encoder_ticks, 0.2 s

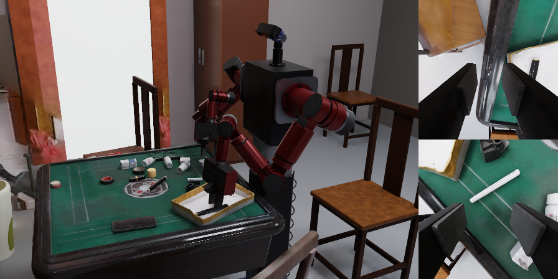R joints 141 -91 21 116 44 -103 -128, 274 -104 111, 19 35 -92, 70 -70 -13, 53. L joints -118 -96 116 -113 -4 134 -39, 424 372 125, 13 2 -99, 17 -99 1, 30. Camera 899 1615 850, -32 -88 -34, -94 34 0
3657,1017,2286,3372,2554,877,586,53,703,959,3370,767,2001,3570,1604,30

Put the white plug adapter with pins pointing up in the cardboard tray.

3640,1015,2331,3419,2587,724,746,53,703,959,3370,767,2001,3570,1604,30
